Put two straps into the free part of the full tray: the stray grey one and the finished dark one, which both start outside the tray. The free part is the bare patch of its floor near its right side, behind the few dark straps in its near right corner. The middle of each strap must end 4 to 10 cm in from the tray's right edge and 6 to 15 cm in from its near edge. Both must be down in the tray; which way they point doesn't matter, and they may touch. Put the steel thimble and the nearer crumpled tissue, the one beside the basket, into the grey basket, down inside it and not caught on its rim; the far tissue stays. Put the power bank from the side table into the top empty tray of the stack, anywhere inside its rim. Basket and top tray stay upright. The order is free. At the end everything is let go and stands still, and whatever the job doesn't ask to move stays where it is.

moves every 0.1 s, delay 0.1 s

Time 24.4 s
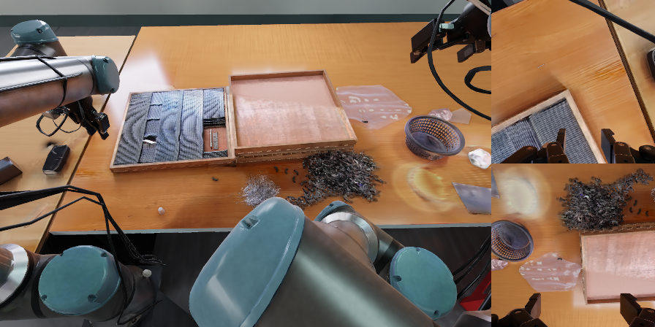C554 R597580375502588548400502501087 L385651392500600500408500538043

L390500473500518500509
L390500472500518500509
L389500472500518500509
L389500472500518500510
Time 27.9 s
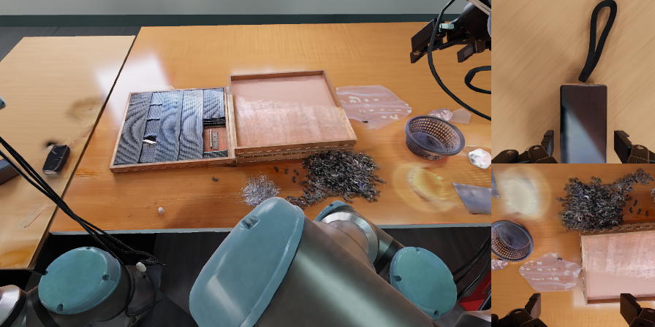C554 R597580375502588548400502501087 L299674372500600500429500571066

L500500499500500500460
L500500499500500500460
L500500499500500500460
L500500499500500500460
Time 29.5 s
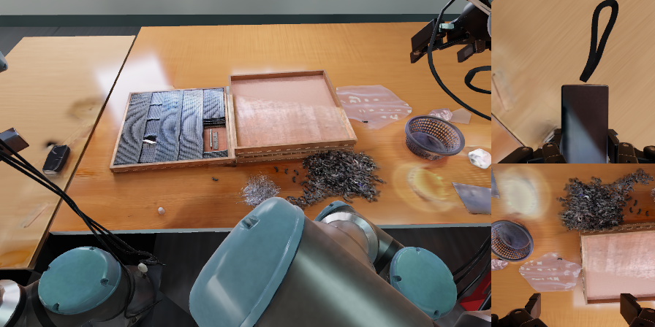C554 R597580375502588548400502501087 L323646379501600500428501570050

L611497529501499501490
L612498529
L612498529
L612498529500499500490
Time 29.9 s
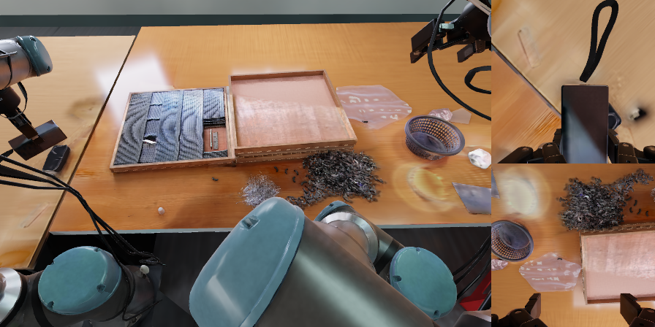C554 R597580375502588548400502501087 L350646386500600500428500569050

L611498529
L611498529500498500490
L612498529
L612498528
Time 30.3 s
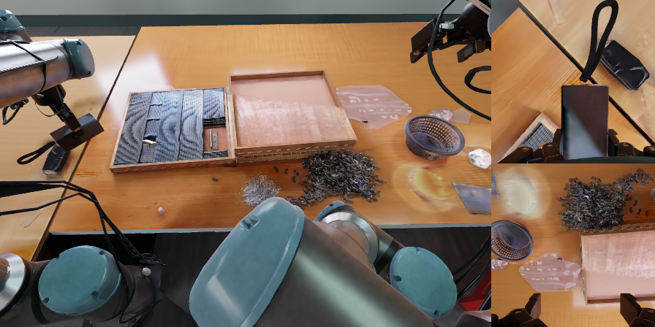C554 R597580375502588548400502501087 L377646393500600500427500568050

L612498528
L612498528
L612499528500499500490
L613499529
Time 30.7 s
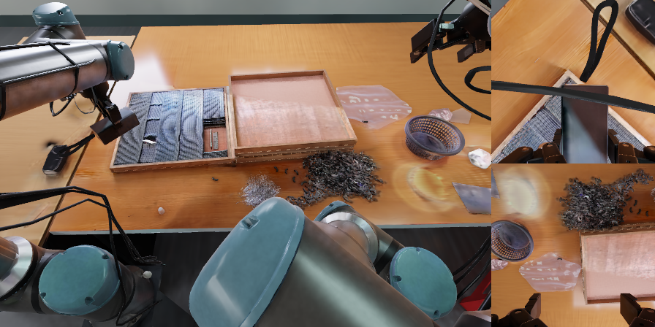C554 R597580375502588548400502501087 L404646400500600500426500568050

L613498530
L613498530501499500490
L613498530
L613498530501499500490
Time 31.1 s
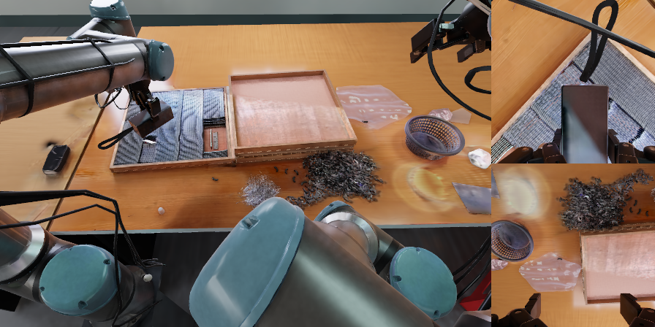C554 R597580375502588548400502501087 L430646407500600500426500567050

L613498530
L613498530500499500490
L613498529
L613498529500498500490
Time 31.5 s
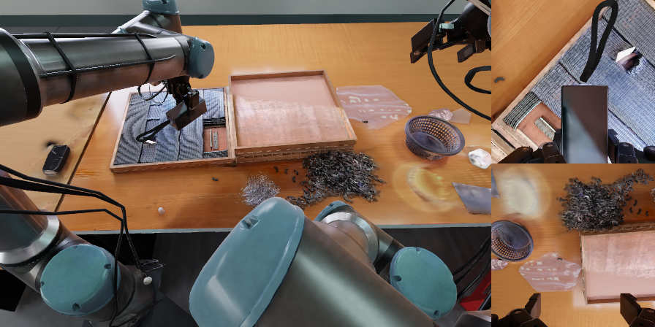C554 R597580375502588548400502501087 L457646415500600500425500566050

L614498529
L614498529
L614498529
L614499529
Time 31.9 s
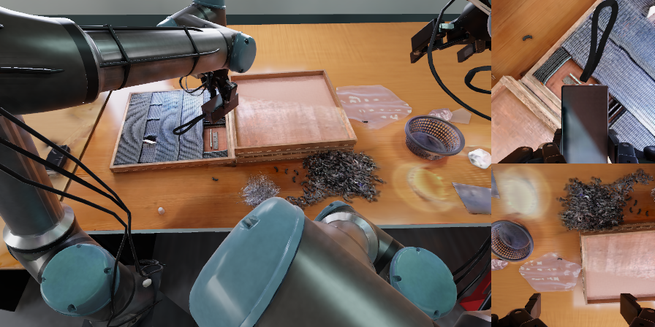C554 R597580375502588548400502501087 L484646422500600500424500565050

L613500529
L613502529500499500490
L607508528
L601513526
